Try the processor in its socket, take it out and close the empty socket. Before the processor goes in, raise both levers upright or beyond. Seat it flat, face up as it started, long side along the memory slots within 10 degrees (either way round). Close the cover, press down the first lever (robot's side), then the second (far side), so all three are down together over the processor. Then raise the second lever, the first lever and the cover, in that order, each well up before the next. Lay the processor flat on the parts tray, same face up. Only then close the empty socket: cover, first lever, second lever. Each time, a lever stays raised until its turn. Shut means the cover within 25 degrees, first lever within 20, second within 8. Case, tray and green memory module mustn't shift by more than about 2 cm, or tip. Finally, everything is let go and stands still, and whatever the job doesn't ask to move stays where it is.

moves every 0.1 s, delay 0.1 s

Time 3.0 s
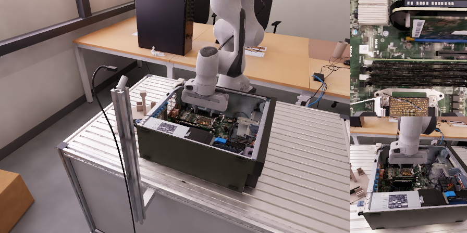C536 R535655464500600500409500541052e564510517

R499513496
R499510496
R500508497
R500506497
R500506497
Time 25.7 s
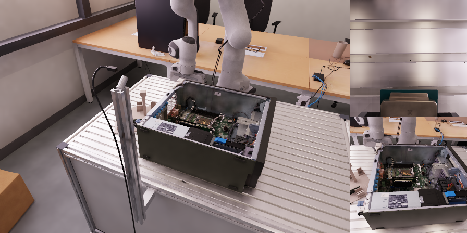C536 R519669542498600501410497544045e534519548

R499507502499498497500
R499507502499498498500
R500506501499498498500
R500504501
R500502500
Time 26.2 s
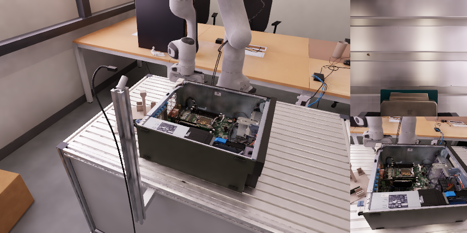C536 R519670542499600501410499543045e532521548

hold
hold
hold
hold
hold
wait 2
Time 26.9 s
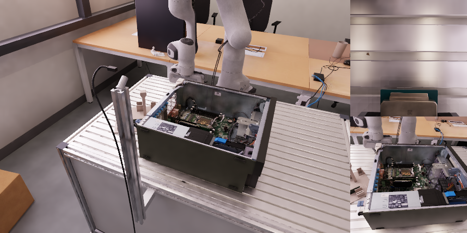C536 R519671542500600500409500542045e531522548

hold
hold
hold
hold
hold
hold
